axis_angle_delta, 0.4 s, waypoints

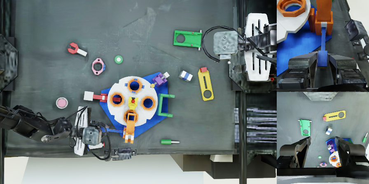R -6 -292 242, 0 10 -100, -100 1 0, 57. L -228 76 29, -8 -73 -67, -100 10 1, 15. Camera -122 0 852, 3 -6 -100, 0 -100 6

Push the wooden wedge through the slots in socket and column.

right position: 0.0 0.0 0.0; rotation: -0.74 0.50 0.45 0.1; gripper: 5.8
left position: -0.2 -1.3 0.1; rotation: -0.08 -0.07 -0.99 0.7; gripper: 0.0
